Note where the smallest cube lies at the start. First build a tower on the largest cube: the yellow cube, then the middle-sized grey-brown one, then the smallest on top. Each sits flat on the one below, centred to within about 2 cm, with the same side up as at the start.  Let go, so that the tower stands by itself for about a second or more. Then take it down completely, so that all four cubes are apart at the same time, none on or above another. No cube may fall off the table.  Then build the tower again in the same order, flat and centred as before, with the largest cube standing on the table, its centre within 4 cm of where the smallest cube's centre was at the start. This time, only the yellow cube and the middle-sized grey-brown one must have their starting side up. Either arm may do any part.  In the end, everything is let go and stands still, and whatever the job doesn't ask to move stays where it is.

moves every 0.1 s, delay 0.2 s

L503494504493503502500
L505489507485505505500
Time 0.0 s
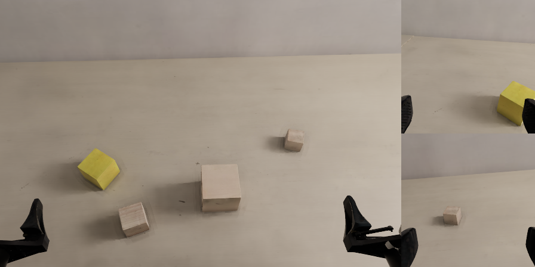C556 R576618299495531595600505504100 L422623303489526596599497512100

L509486518475510508500
L511485526469514510500
L514496536464518510500
L516505542462521509500
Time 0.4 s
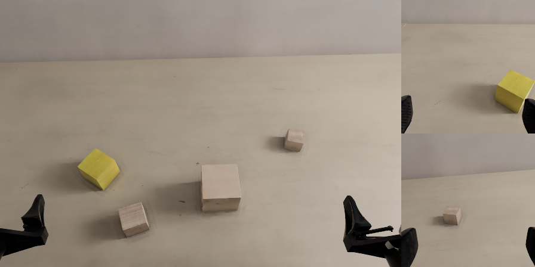C556 R576618299495531595600505504100 L423622306493544590600503506100

L520520547462524506500
L522530549463525503500
L525542550465526501500
L528548549468526499500
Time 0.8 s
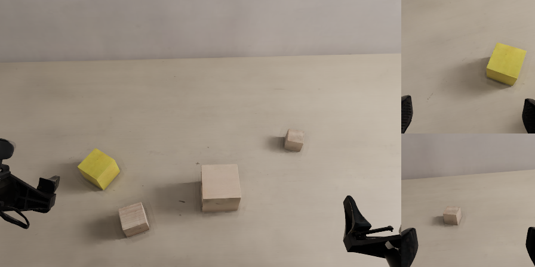C556 R576618299495531595600505504100 L429628321507581558596510475100

L527546542476521498500
L525538536484516498500
L517522521492509498500
L511510511496505498500
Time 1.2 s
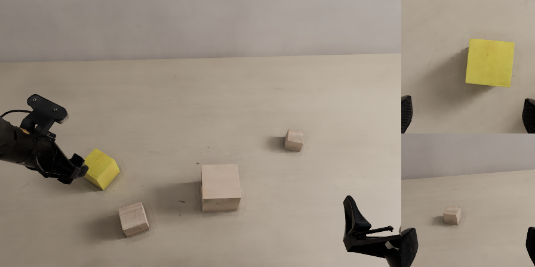C556 R576618299495531595600505504100 L437645334518595527587498450100

L506502503
L505499502
L504499501
L504499501
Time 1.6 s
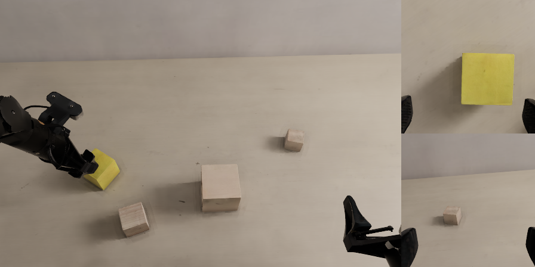C556 R576618299495531595600505504100 L439647336519595523585495448100

L503500501
L502500501
hold
hold
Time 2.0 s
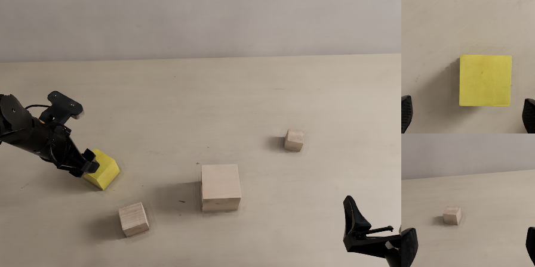C556 R576618299495531595600505504100 L440647336520595523585494447100

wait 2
L508512498
L517525497
L518539500
L515548503
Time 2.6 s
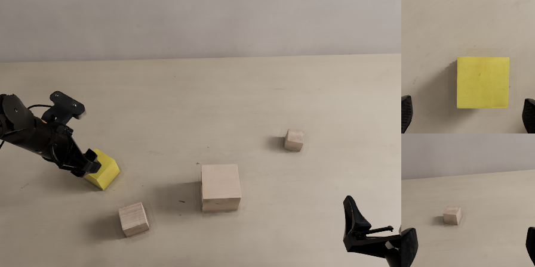C556 R576618299495531595600505504100 L442649336521595522584494446100

L508542506
L504534507
L501520504
L499510502
